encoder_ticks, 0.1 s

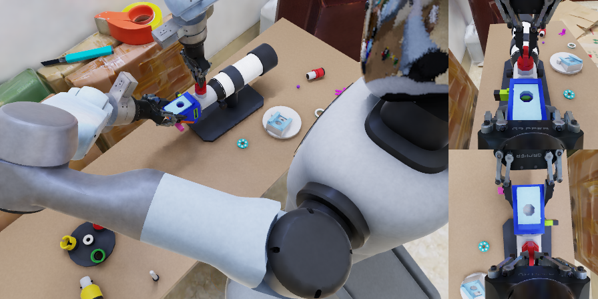R joints -114 -82 65 86 81 -41 -41, 498 -75 652, 0 -7 -100, 99 -13 1, 10. L joints 134 62 -67 -79 -80 -15 42, 507 6 602, -6 -74 -67, -100 10 -2, 60. Camera -15 357 1415, 36 -37 -86, -72 -70 0
746,1115,2789,3022,2974,1577,1579,10,3578,2750,1291,1155,1142,1882,2526,60

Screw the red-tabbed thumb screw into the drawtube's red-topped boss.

759,1094,2758,3019,3045,1579,1600,0,3578,2750,1291,1155,1142,1882,2526,19
